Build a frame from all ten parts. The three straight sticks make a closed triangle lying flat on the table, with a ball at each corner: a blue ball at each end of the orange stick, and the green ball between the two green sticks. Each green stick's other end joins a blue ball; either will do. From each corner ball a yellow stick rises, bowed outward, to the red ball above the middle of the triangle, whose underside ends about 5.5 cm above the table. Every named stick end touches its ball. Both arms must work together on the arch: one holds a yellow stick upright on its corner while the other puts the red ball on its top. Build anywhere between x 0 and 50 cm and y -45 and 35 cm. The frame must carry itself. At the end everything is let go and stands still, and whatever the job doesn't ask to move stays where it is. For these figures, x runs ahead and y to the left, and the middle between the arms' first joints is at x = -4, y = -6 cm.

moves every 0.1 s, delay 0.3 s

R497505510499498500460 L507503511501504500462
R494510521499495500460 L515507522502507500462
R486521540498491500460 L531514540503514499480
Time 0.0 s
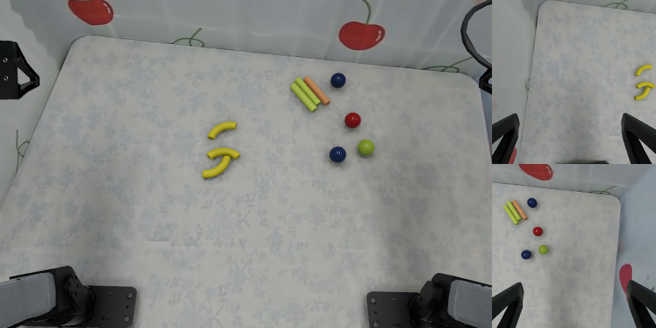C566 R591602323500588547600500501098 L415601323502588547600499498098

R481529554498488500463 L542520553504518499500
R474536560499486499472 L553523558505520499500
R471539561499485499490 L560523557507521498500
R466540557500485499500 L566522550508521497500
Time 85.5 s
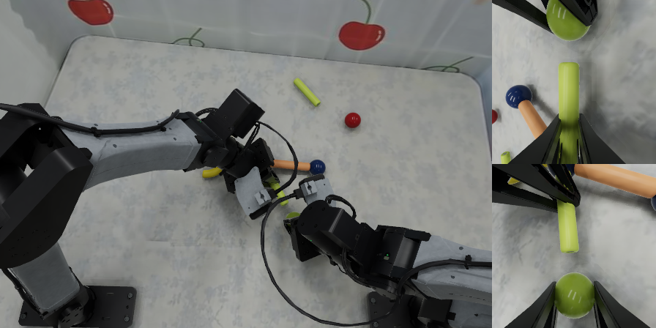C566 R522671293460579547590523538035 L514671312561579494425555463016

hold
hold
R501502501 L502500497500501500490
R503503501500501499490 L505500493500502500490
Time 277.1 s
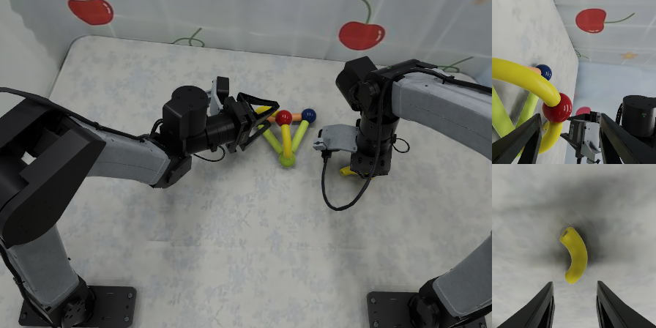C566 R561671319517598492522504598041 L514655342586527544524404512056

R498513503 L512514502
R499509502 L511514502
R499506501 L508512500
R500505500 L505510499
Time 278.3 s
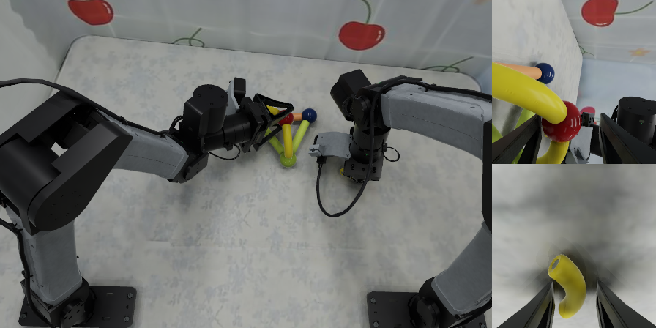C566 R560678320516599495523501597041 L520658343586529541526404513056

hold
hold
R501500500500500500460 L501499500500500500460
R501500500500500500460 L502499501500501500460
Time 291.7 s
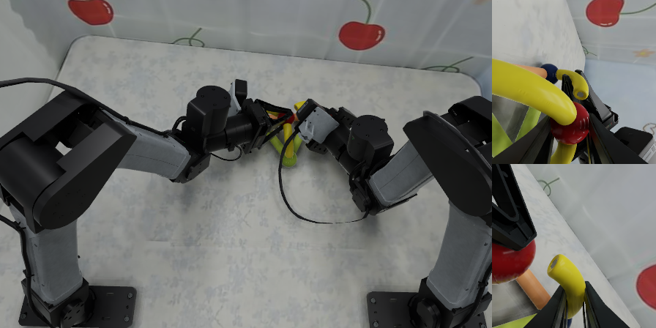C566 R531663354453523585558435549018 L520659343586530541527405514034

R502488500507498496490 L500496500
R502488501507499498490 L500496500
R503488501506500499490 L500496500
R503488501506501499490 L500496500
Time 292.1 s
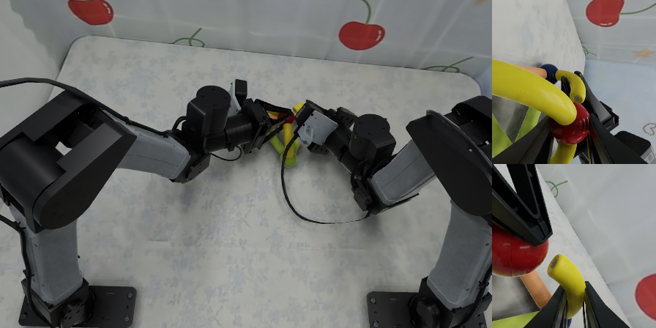C566 R531663353450523583551430550018 L520659343586530541527405514034

R503488502505501500490 L500496500
R503488502505501500490 L500496501
R502488503505501501490 L500496501
R502488503505501501490 L500496501
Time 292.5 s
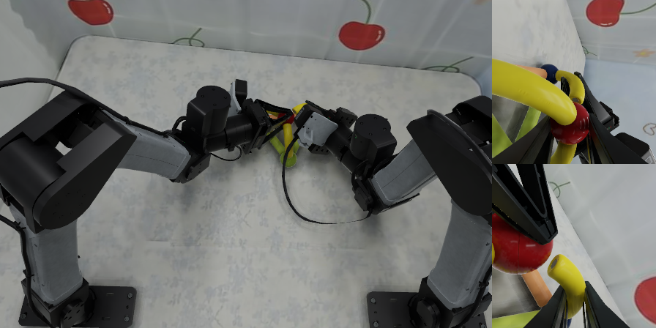C566 R531663353449523583549429550018 L520659343586531541527405514034

R502489504504502501490 L501496501
R501489504504501501490 L501497501
R501489504504501501490 L501497501
R499489503504501501490 L501497501
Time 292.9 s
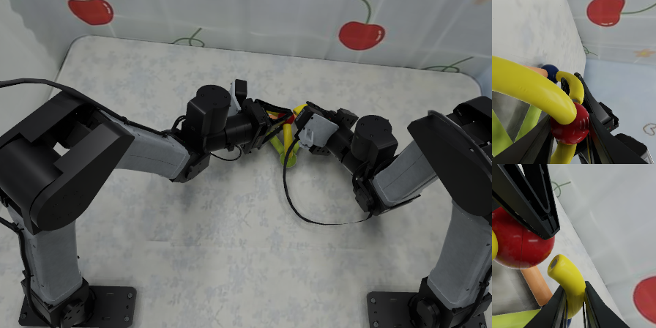C566 R531663352449524583549429550018 L520659343586531541528405515034

R499490503504501501490 L501498501
R498491503503500502490
R498492502503500501490
R498493502
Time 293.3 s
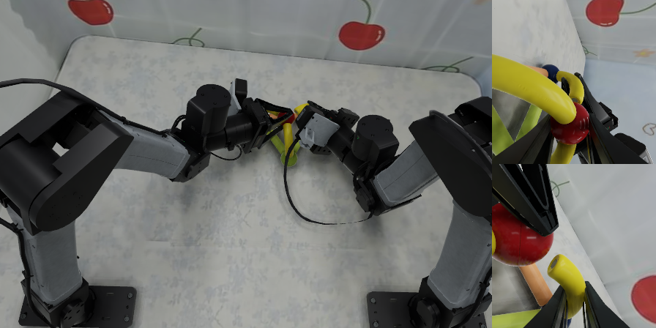C566 R532663353450523584549428549018 L520659343586531541527405514034

R498493502
R498494502
R498496501
R499497501
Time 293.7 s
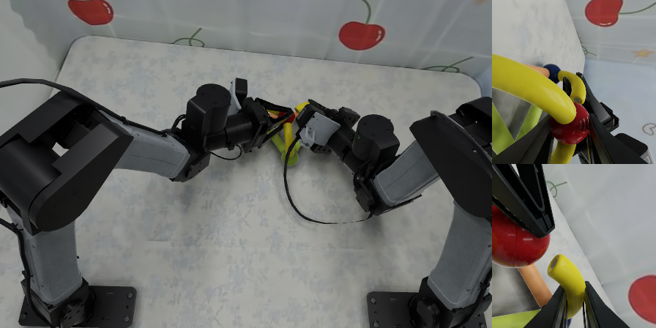C566 R532662353451522584550428548018 L520658343586531541527405514034

R499498501
hold
hold
hold
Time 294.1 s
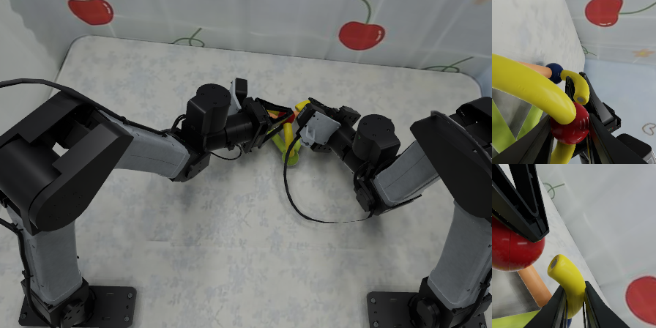C566 R532661353451520585550427547018 L520658343586531541527405514034

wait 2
R499502499
R498503498499499500490
R496504498
R495504497
R496504497
R496505497
R496505497
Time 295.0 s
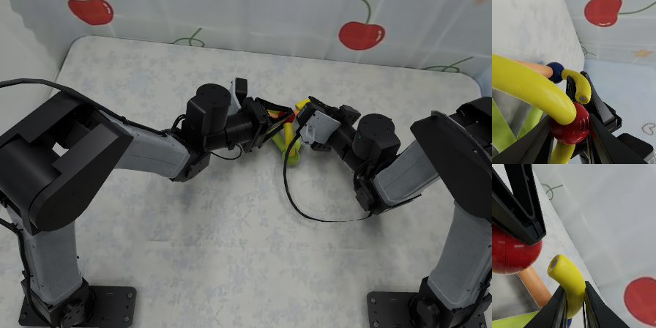C566 R532660354451520585550427546018 L520658343586530541527405514034

R496505497
R496505497
R497505498
R498505498
R499505499
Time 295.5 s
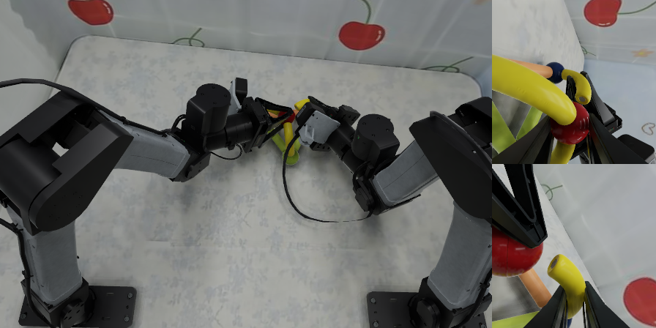C566 R531660354451519585550427546018 L520658343586530541527405514034

R499505499
R500505499
R500505499
R500504499
R500504499
R500502499
R500502499
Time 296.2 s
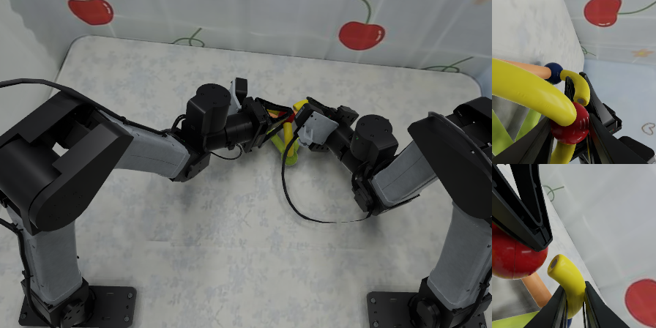C566 R531661353450520585550427546018 L520658343586530541527405514034

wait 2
R499501499
R498501498499498500490
R498501498
R498501499
R498501499
R498501499
R499501499
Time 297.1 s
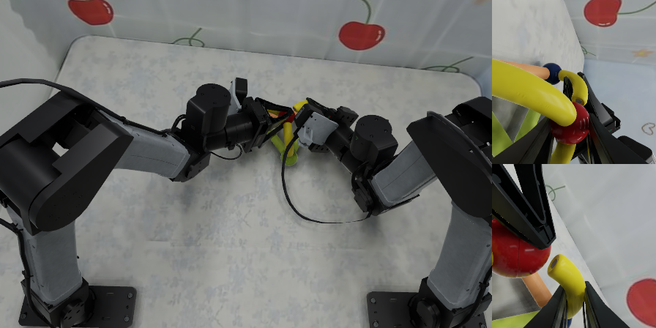C566 R530661353450520584550427547018 L520658343586530541527405514034

hold
R496501498
R492501496500498500490
R493500496
R493500497
R494500497
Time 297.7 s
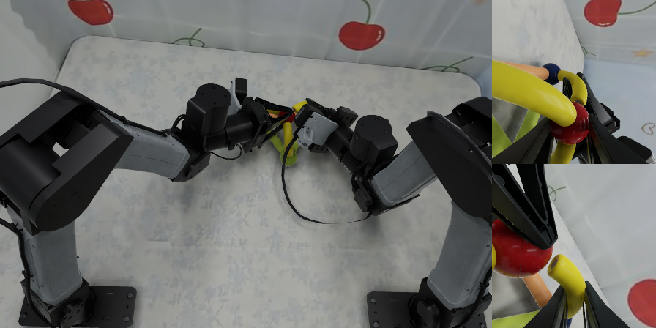C566 R530661353449520584550428548018 L520658343586530541527405514034

R494501497
R494500497
R494500497
R494500497
R495500497
R496500498
R498499499
R498500499
R498500499
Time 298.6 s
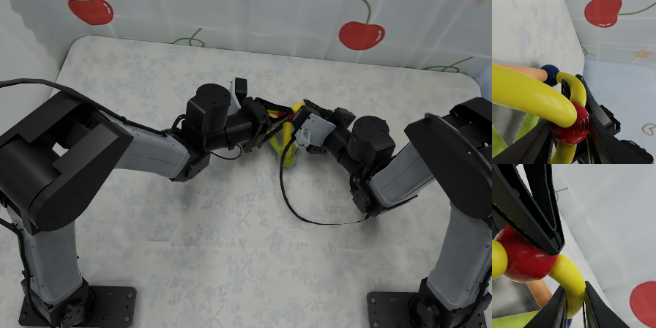C566 R529661352449521584550428548018 L520658343586531542527405514034

hold
hold
hold
hold
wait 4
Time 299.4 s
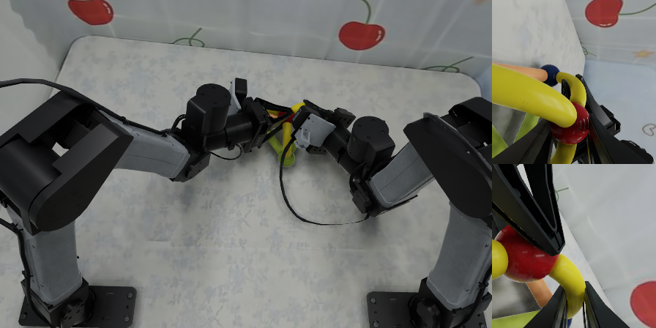C566 R529661352449521584549428548018 L520658343586531542527405514034

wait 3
R499499499500499500520
R499499499500499500520
R499499499500499500517
R511500506500505499500
R514501508500506499500
R513501507500506499500
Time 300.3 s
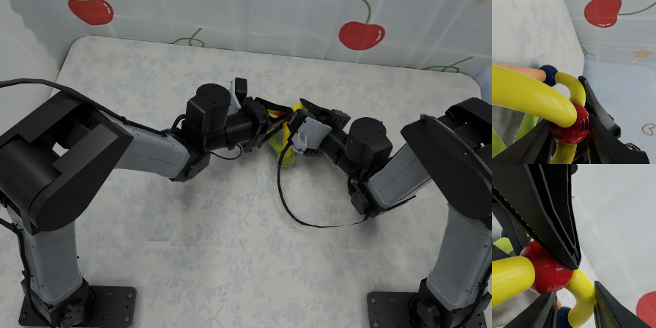C566 R525661350443520580547428551036 L520658343586530542527405514034

R515500504500506499500
R516499500500505499500
R516496494500504499500
R515491489501503499500 L499502499
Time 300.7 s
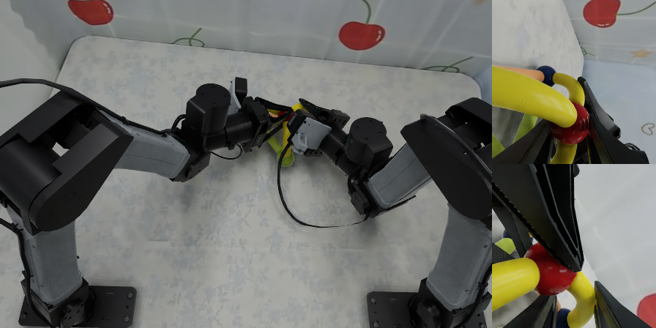C566 R526661351444520580547428551036 L520658343586530542527404513034

R515481488503503500500
R515475488505502501500 L499502500
R517475487503502500500
R518478485
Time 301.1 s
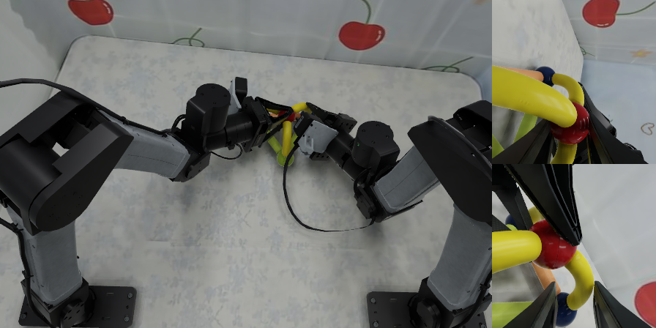C566 R530661347446521581548428551036 L520658343586530542527404513034

R516485490496501496500 L499503500
R513494496492501494500 L499505500
R512499499488501492500 L500506499
R511501500486501491500 L500507499
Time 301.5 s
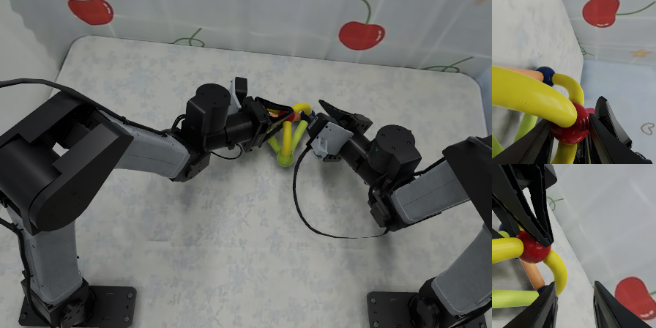C566 R535651344447516583550427546036 L520658343586530542527404513034

R512497498486500490500 L500507499
R513494495487500491500 L500506500
R515494489486500491500 L500505500
R515495485485500491500 L499504500
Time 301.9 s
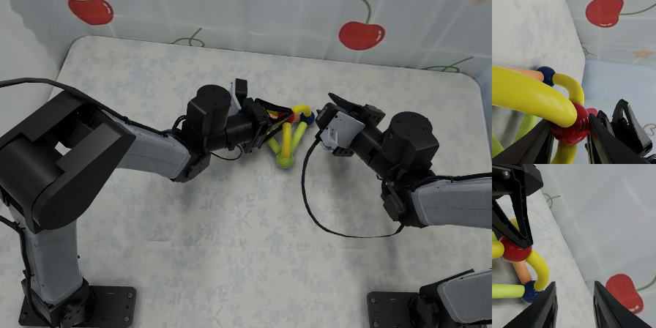C566 R538645345449525582546427550036 L520659343586531542527405514034

R516501480483500491500 L499502500
R516507476481499491500 L499502499
R514516476481499491500 L500502499
R512521477481499492500 L500502499
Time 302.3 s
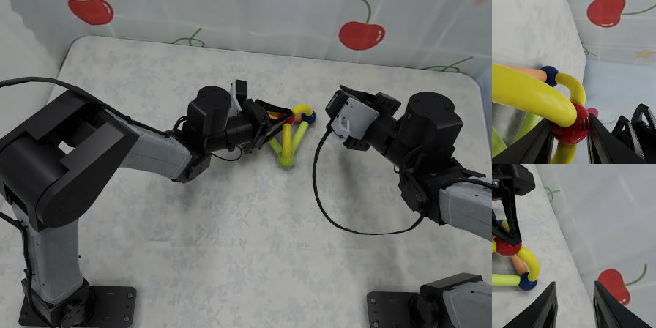C566 R542639342451534580542428556036 L520660343586530542527405514034

R507518483486499494500 L499502499
R505512489491500496500 L499502500
R503504494496500498500 L499502499
R502498497 L499502499
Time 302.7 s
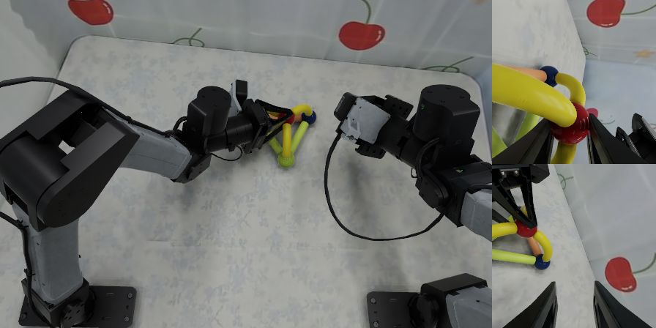C566 R546642337454549574537435567036 L520660343586530542527405514034

R502496498 L499502499
R502495499 L499502499
R501496500 L500502499
R501497501 L500502499
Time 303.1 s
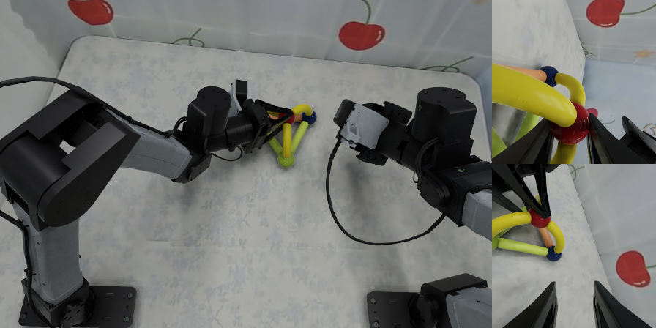C566 R546644335454553572536437569036 L520660343586530542527405513034

R501498501 L499502499
L499502499
L499502499
L500502499
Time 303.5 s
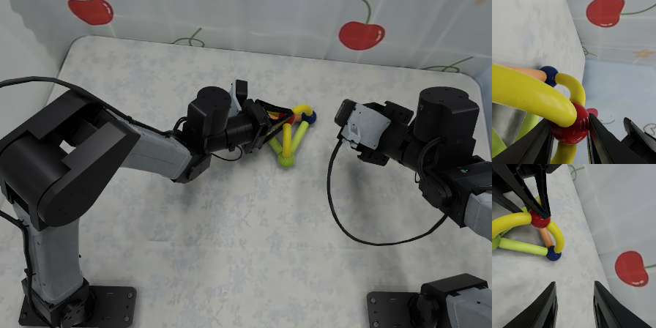C566 R546643335454553572536437569036 L520660343586530542527405513034

hold
L499502499
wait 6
L500501500500500500521
L500501500500500500521
L500501500500500500519
hold
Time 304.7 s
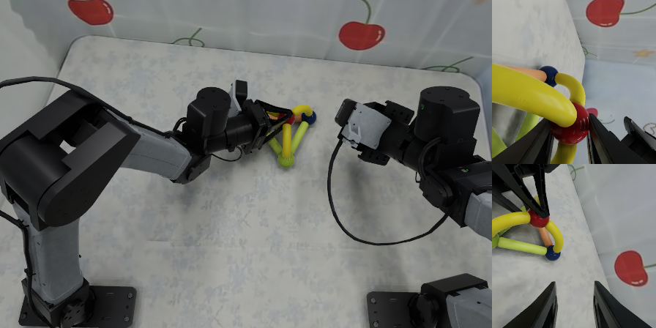C566 R546643335454553572536437569036 L520660343586530542526404513035

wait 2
L496497499
L492495497
L488491494
L486482495
L483471495504499497500
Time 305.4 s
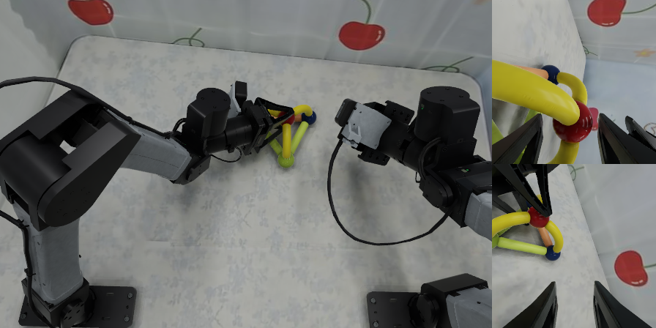C566 R546643335454553572536437569036 L519662342586531541528405515054

L482462495505499496500
L480459496505499498500
L479458498504500500500
L482469500500499506500
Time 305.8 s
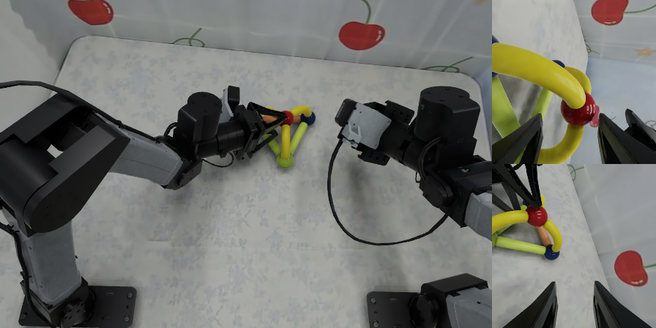C566 R546643335454553572536437569036 L515659339586531541527405515054

L485482501496499510500
L488486500494500513500
L489481502494500513500
L486472500496499513500
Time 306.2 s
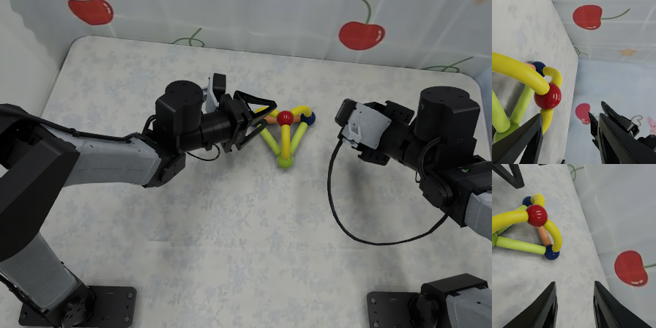C566 R546643335454553572536437569036 L510649339585531542528405513054

L484467496496499513500
L480476491494499514500
L477485489492499516500
L477498489491499515500
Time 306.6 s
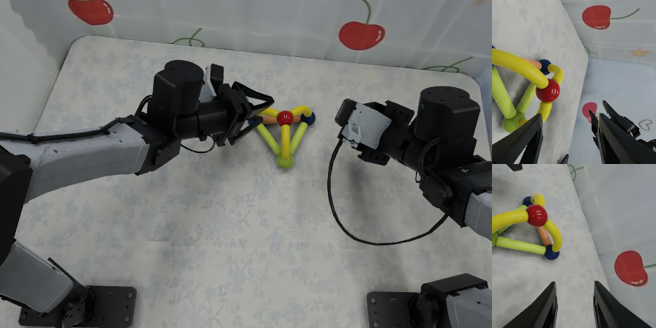C566 R546643335454553572536437569036 L508644339582542539538409518054

L479504489492499514500
L484503493495498510500
L488496497498498506500
L493488502502498503500
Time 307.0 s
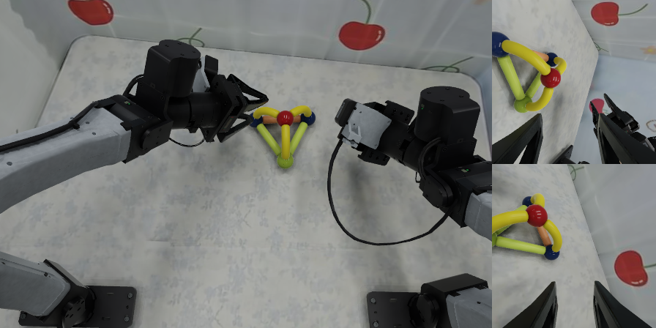C566 R546643335454553572536437569036 L503641335576556534550417525054

L495483504504498501500
L496481506505498500500
L497481506505498499500
L498483506504498499500
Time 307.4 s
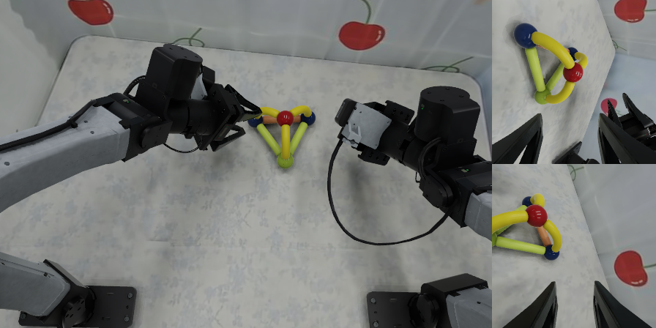C566 R546643335454553572536437569036 L501645332572562530555422529054

L498490504
L498498502
L498502500
L499502499
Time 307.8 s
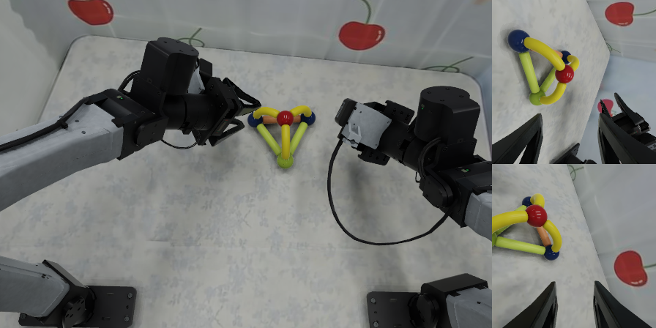C566 R546643335454552572536437569036 L501640334572560534554420526054

hold
hold
hold
hold
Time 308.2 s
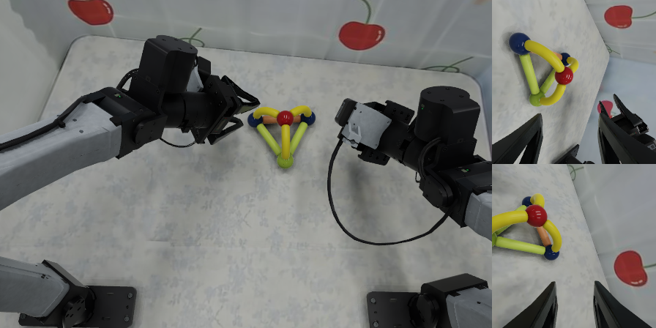C566 R546643335454552572536437569036 L500640334572561534554420527054

hold
hold
hold
hold
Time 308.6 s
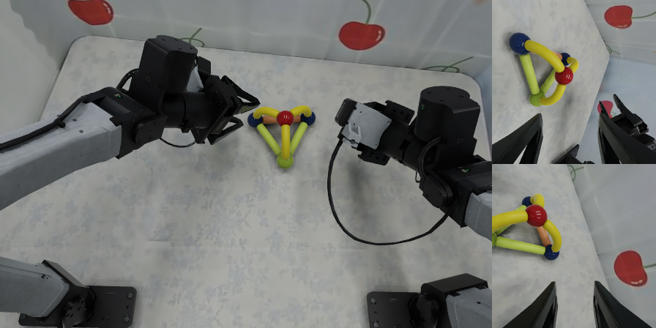C566 R546643335454552572536437569036 L500640334572561534554420527054

hold
hold
hold
hold
